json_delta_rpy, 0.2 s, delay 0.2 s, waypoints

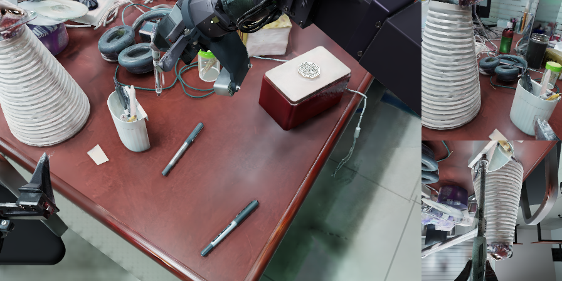R 371 75 263, 28 69 -66, -92 39 1, 9. L 241 280 153, 100 -8 -3, -7 -99 11, 88. Camera -23 -6 597, 57 2 -82, 3 -100 0

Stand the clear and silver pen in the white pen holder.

{"right": {"position": {"x": 17.6, "y": 42.8, "z": -9.9}, "rotation": {"roll": 10.3, "pitch": -3.7, "yaw": -0.4}, "grip": 0.00}, "left": {"position": {"x": 0.0, "y": 0.0, "z": 0.1}}}
